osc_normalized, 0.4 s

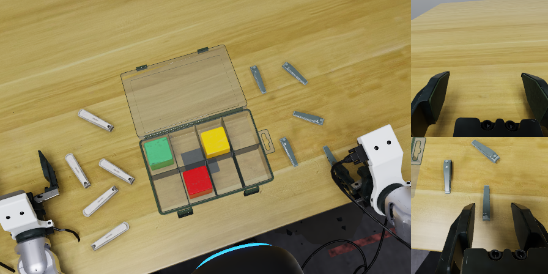R 226 -244 54, 69 11 -71, 14 -99 -2, 39. L 375 283 33, 100 5 -6, 5 -99 -9, 82. Camera 85 38 918, 27 -8 -96, -27 -96 0

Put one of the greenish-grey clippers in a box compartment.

[-0.050, 0.032, -0.006, -0.004, 0.040, 0.005, 0.07, 0.000, 0.000, 0.000, 0.000, 0.000, 0.000, -1.00]
